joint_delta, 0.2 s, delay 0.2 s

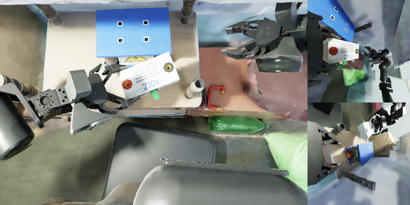R joints -51 -69 55 -116 -56 31 44, 442 -145 194, 17 80 -58, 98 -20 0, 60. L joints -89 101 -109 -152 63 14 -14, 302 120 206, 41 -82 -41, -91 -41 -7, 80. Camera 168 55 730, 16 1 -99, 5 -100 0

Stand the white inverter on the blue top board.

R500500500500500500500501 L453381556721518485307486
